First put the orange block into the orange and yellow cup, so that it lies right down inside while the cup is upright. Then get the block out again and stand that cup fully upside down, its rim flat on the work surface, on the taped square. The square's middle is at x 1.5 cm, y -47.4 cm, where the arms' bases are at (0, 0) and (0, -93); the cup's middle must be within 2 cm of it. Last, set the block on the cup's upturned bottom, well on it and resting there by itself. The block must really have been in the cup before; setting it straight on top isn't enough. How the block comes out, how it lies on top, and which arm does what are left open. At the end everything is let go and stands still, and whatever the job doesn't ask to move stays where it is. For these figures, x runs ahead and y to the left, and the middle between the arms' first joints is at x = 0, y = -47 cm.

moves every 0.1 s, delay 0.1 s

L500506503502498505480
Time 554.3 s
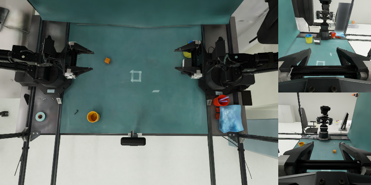C580 R537660316400497502502498600066 L452666316600505499499494400067

L501512507505496509480
L502519511507496515488
L503519515508495517500
L503519517508495519500
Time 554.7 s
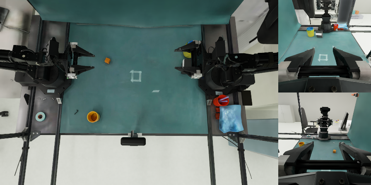C580 R537660316400497502502498600066 L452673318598520501501499400047

L503520517509495519500
L503520517509496520500
L503520517509497520500
L503520518508499520500
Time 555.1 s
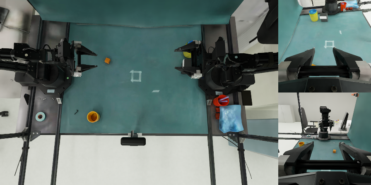C580 R537660316400497502502498600066 L452682323589544508504510401047

L503519519507499520500
L503520519505499520500
L503520517504500520500
L503520518504501521500
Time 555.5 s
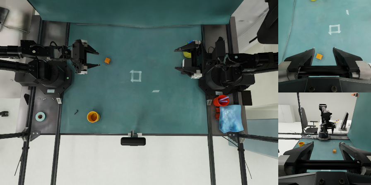C580 R537660316400497502502498600066 L452692328574566512499519402047

L503520518503501521500
L503520518502502520500
L503521519501503520500
L504521518500503520500
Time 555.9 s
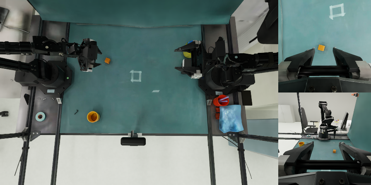C580 R537660316400497502502498600066 L452702333553584512489521403047

L504521517499503520500
L504521515498505519500
L503521514497506519500
L503511511498503512500
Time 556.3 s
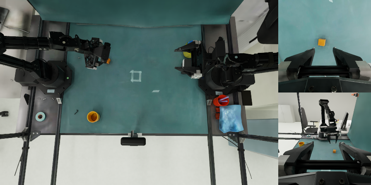C580 R537660316400497502502498600066 L452712338528596508477515404047

L503509509498503509500
L503509508498504509500
L503509508498503510500
L504504507498502506500
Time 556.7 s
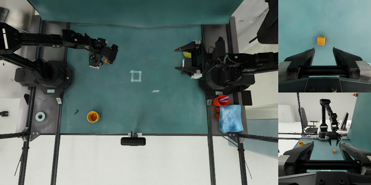C580 R537660316400497502502498600066 L452719340513599503470507405047

L503502506499502504500
L503501507499502503500
L503501506499502504500
L504500506499501503500
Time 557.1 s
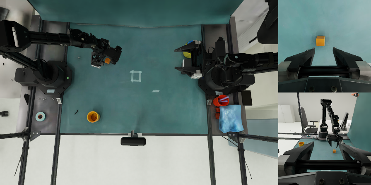C580 R537660316400497502502498600066 L452722340504600501467502406047

L504500506499501503500
L503501506499502503500
L503499506
L503495505
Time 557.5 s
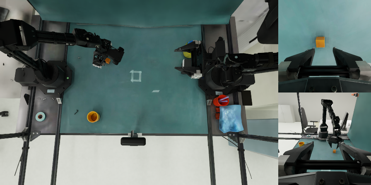C580 R537660316400497502502498600066 L452725341497600498464497407047

L503493505
L503492504
L503492504
L504492504
L503493503
L503494502
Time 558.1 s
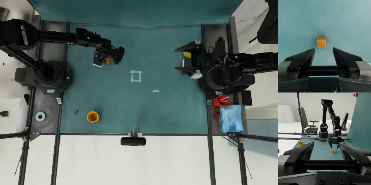C580 R537660316400497502502498600066 L453725342497600498464497407047

L502496502
L500498500
hold
hold
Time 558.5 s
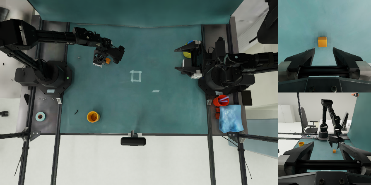C580 R537660316400497502502498600066 L453724342499600499464498407047

hold
hold
L501507501
L502513501
L502517501
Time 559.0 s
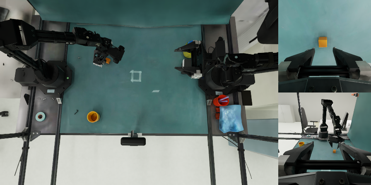C580 R537660316400497502502498600066 L454724343500600499464499407047

L500518501
L498516500
L497515499
L497515499499499503500
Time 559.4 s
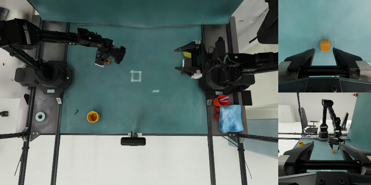C580 R537660316400498502502498600066 L455727343501600500464500407047

L497516499499499503500
L497514500
L497511499
L497508499
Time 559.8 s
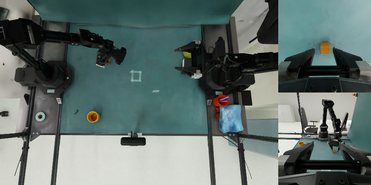C580 R537660316400498502502498600066 L455730343500600499464499407047

L496507498
L496506498
L496506498
L495506499
L496505499
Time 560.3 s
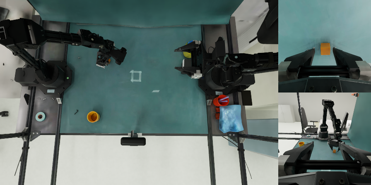C580 R537660316400498502502498600066 L455731343499600499465499407047

L497504499
L499502499
hold
hold
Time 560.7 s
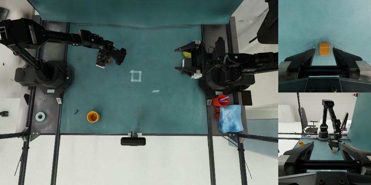C580 R537660316400498502502498600066 L455732343498600499465498406047

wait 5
L500500500500500500466
L500500500500501500466
L500500500500500500479
L501499500500500500489
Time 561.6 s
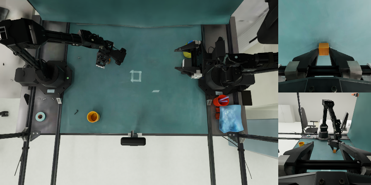C580 R537660316400498502502498600066 L454732343498600499465498406024

L501499500500500500489
L500500500500500500489
L500484496500499500490
L499468492500497500490
L500448485500495499490
L503437481501495497490
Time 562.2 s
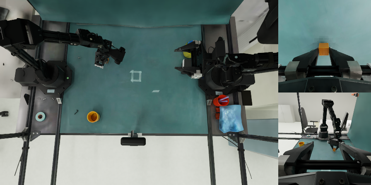C580 R537660316400498502502498600066 L452727342496600498469497405024

L501442466501499497490
L499451454501502497490
L498470449500506498490
L498484452500509498490
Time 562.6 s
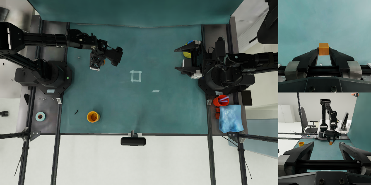C580 R537660316400498502502498600066 L451710331497600499472498404024

L496493456500509498490
L496497468500507499490
L495498468500507499490
L495498465500508499490
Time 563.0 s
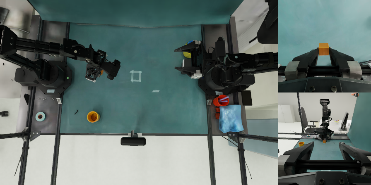C580 R537660316400498502502498600066 L450708317498600499463498407024

L493498457500510499490
L495499466500508499490
L495499467500508499490
L495498465500508499490
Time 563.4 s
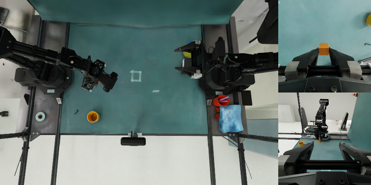C580 R537660316400498502502498600066 L447708304498600500455499411024

L494498458500510499490
L496498467500508499490
L496499468500508499490
L497498464500507499490
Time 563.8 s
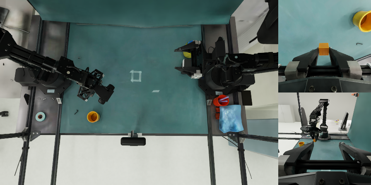C580 R537660316400498502502498600066 L445708294498600500447499415024

L496498457500509499490
L498498465500508499490
L498499466499507499490
L498501464499506499490
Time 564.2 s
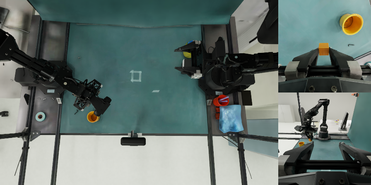C580 R537660316400498502502498600066 L442708282497600501441499420024

L497501459499507499490
L498500464499507499490
L499501470500505499490
L500502475500503499490
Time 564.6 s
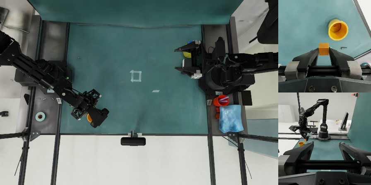C580 R537660316400498502502498600066 L440709272497600501436499423024

L500502477499503499490
L501501479499503498490
L501501482499502498490
L501500485
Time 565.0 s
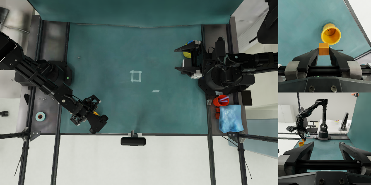C580 R537660316400498502502498600066 L440711266497600502434499425024

L501500486499502499490
L501499487
L501500486499502499490
L501499487
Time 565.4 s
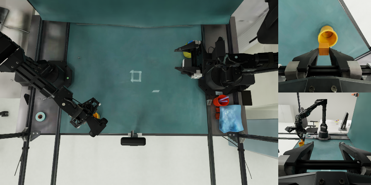C580 R537660316400498502502498600066 L439712263497600502434499425024

L501498490
L501497492
L502497493
L502497493
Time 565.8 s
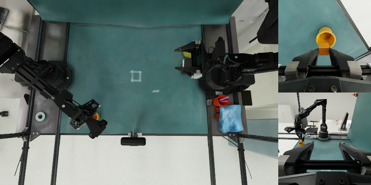C580 R537660316400498502502498600066 L439712262497600502433499426024

L502497493
L502497494
L501498495
L501498497
L501499498
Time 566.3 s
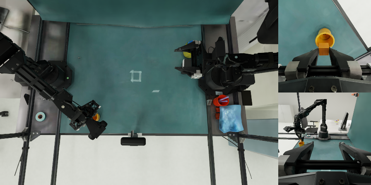C580 R537660316400498502502498600066 L439712260498600501433499426024

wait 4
L501501500
L502503498
L502504497500501500490
L503504497
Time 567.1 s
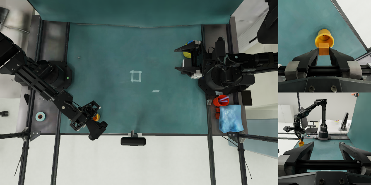C580 R537660316400498502502498600066 L440712260498600501433499426024

L501509498
L501513498
L500515500
L497515502
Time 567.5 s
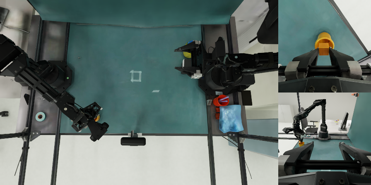C580 R537660316400498502502498600066 L441715258499600500433499426024

L496514502
L495513503
L496512503
L495512503
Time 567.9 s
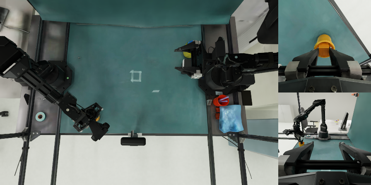C580 R537660316400498502502498600066 L441719258499600500433499426024

L495511503
L495509504
L496506503
L495504503
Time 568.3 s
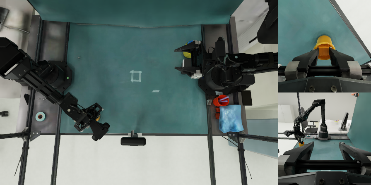C580 R537660316400498502502498600066 L441721258499600500433499426024

L496503503
L496503503
L496503503
L496502502
L498501501
hold
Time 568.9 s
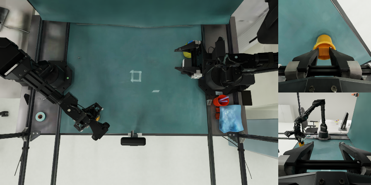C580 R537660316400498502502498600066 L441722259499600500432499426024

hold
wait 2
L500500500500501500514
L500500500500501500506
hold
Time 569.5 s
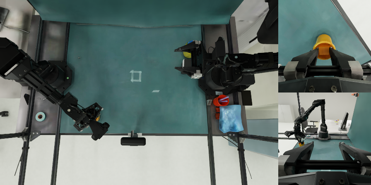C580 R537660316400498502502498600066 L440722259498600500432499427029

hold
hold
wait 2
L497489504
L493479507
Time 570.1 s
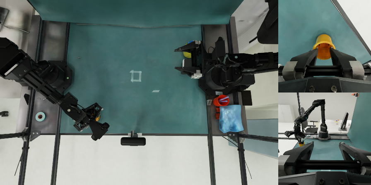C580 R537660316400498502502498600066 L440722259498600501432499427030

L495480505
L499488502
L500495500
L501496500
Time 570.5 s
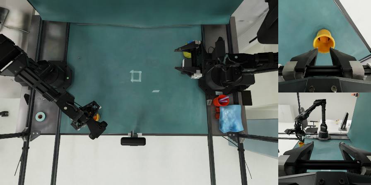C580 R537660316400498502502498600066 L439718261497600501432499427030

L501497499
L501497500
L501497499
hold
hold
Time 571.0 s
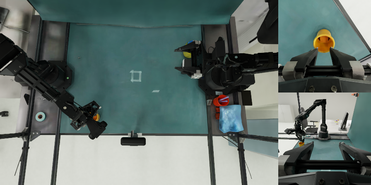C580 R537660316400498502502498600066 L439717261498600501432499427030

hold
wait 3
L500500500500499500537
L500500500500499500537
L501500500500499500524
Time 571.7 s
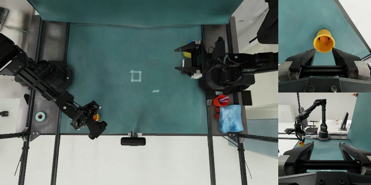C580 R537660316400498502502498600066 L439717261498600501432499427062

L500500500500500500505
hold
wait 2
L500506500
L500511500
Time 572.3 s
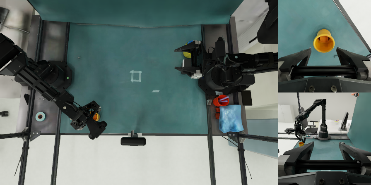C580 R537660316400498502502498600066 L439717260498600500432499427066

L501514499
L501516500
L500516500
L499511501
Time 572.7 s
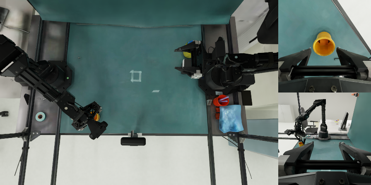C580 R537660316400498502502498600066 L439720260499600499432499427066

L500511500
L501511499
L502512498
L503510498
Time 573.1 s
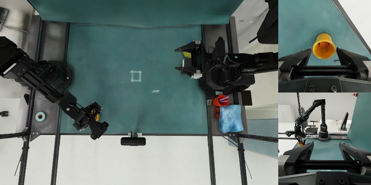C580 R537660316400498502502498600066 L440722259499600500432499427066

L502507499
L501504499
L501503499
L501503499
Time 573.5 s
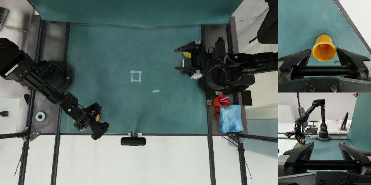C580 R537660316400498502502498600066 L440724259498600500432499427066

L501502499
hold
hold
hold
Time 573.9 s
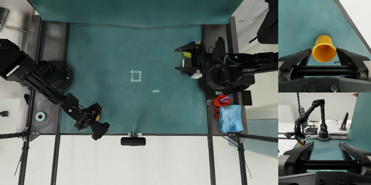C580 R537660316400498502502498600066 L440725259498600501432499427066

hold
hold
L500500500500500500478
L500500500500500500478
L499500501500500500488
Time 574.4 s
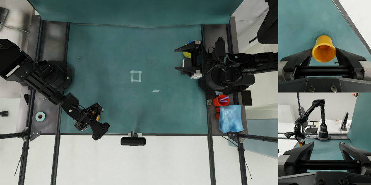C580 R537660316400498502502498600066 L440725259498600501432499427056

L500500500500500500491
L500500500500500500491
L500500500500500500490
L502490503497499496490
L504480506493497492490
L506469510489496487490
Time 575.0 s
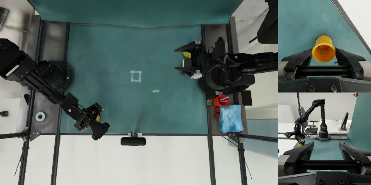C580 R537660316400498502502498600066 L441723259501600499432499427055

L507463514487494485490
R494506500 L510464518487493484490
R489512500500500501500 L512468521487492484490
R483519500500500502500 L514479526488490484490
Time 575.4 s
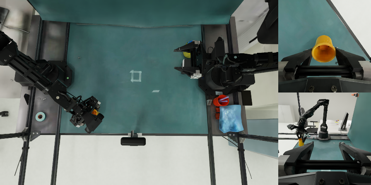C580 R536661316400497502502498600066 L444711262519597484436499423055

R481524500 L516486529489489484490
R478527500500500502500 L518493532490488484490
R477528500 L519498534490487484490
R476530499499500503500 L519500534491487484490
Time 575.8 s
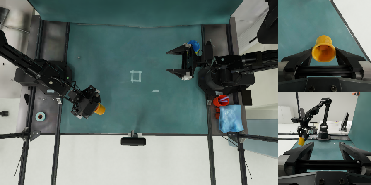C580 R527670316400494502502498600066 L450706272543586473448500415055

R476529499499500503500 L520501535492487484490
R477529498500499503500 L519502535492487484490
R476527498500499503500 L519502535493486483490
R474523498500499505500 L519502536494486483490
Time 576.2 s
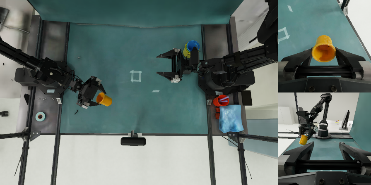C580 R519681317400493502502499600066 L457706282561575473461499408055

R474522499499500505500 L519501534495488482490
R475522498499500505500 L519502535496489482490
R475522497500499505500 L518504536497487482490
R474522498500499505500 L518504537496486482490
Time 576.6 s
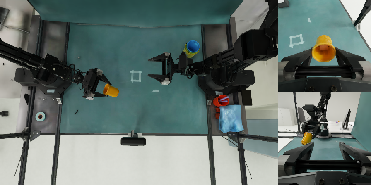C580 R510691317401490502502499600066 L464705293579557477473500404055

R475522498499499504500 L518505538496486483490
R484512498499499504500 L511505527498491489490
R486509498499499503500 L509505523499493490490
R486508499500500504500 L508506521500494491490
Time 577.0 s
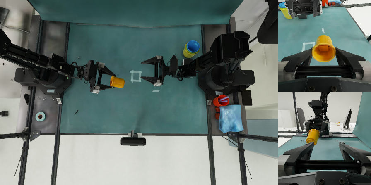C580 R502700317401487502502499600066 L471704303591539487486499401055

R486509499499500503500 L508505523500493491490
R491504499499500503500 L504505517500494494490
R493501498500499503500 L503506514500495495490
R493500497500499503500 L502506513500496495490
